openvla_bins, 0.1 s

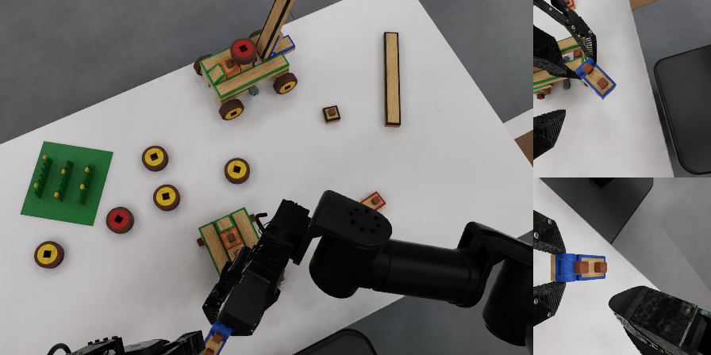R -72 248 868, -38 69 62, -87 -49 1, 31. L -132 251 797, 27 4 96, -93 26 26, 44. Camera 1004, 0 -31 -95

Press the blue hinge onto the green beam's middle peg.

128 128 128 128 128 128 0 134 132 128 138 120 156 123
